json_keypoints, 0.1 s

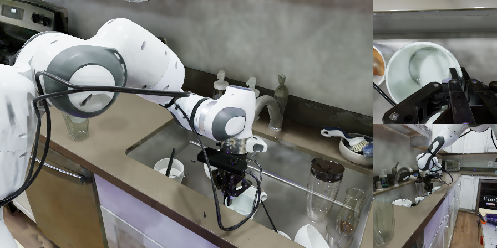R 552 -186 -53, -23 -9 -97, -1 100 -9, 8. Camera -41 -471 623, 68 50 -53, 60 -80 0
{"arm": {"points": [578.7, -175.1, 63.5, 551.8, -200.3, -51.5, 551.6, -172.6, -54.2]}}

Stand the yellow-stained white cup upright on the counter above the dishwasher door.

{"arm": {"points": [588.3, -127.4, 96.7, 560.3, -147.2, -18.7, 561.3, -127.1, -20.6]}}
